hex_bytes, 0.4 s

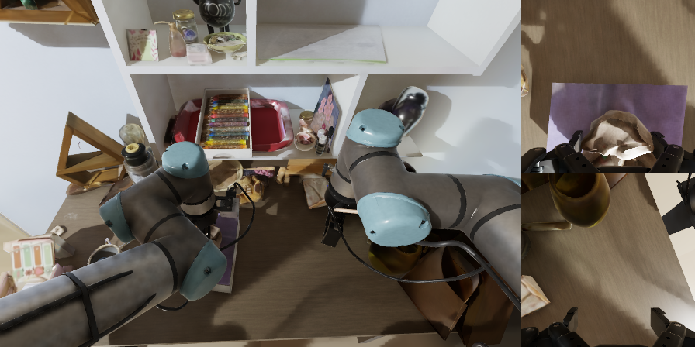R 179 541 294, 0 100 0, -34 0 -94, 87. L -127 627 307, 0 100 0, -5 0 -100, 83. Camera 742, 2 76 65, 100 -2 0

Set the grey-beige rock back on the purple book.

8008008008008008000007EE8057FF800800800826
